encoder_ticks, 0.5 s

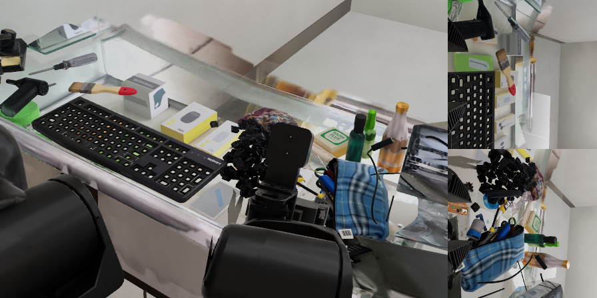R joints 7 -30 -41 -150 -76 86 -14, 408 -306 126, 84 21 -51, 24 -97 -2, 45. L joints 16 26 62 -154 83 85 12, 365 370 149, 88 -10 -46, -9 -99 5, 60. Camera -152 -551 667, 67 45 -59, 56 -83 0
2131,1705,1578,341,1180,3021,1887,45,2226,2345,2756,301,2990,3013,2186,60

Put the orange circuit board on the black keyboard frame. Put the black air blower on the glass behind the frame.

1640,1269,2292,722,413,2778,1214,44,2394,2755,2618,528,3524,2666,2845,60
